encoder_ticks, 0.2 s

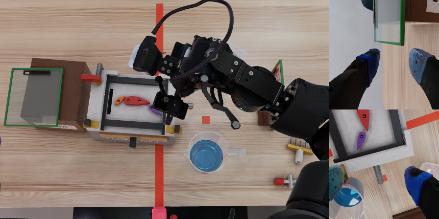R joints 62 32 -71 99 62 9 -76, 300 -22 210, 17 28 -94, 94 -34 7, 59. L joints 3 -62 47 41 -2 41 -66, 227 343 127, 80 -52 -30, -33 3 -94, 30. Camera 44 -13 896, 29 0 -96, -1 -100 0
2756,2417,1237,3173,2759,2148,1181,59,2082,1338,2579,2516,2023,2511,1293,30

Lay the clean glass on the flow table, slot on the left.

2756,2417,1237,3173,2759,2148,1181,60,2032,1443,2491,2381,2094,2494,1218,30
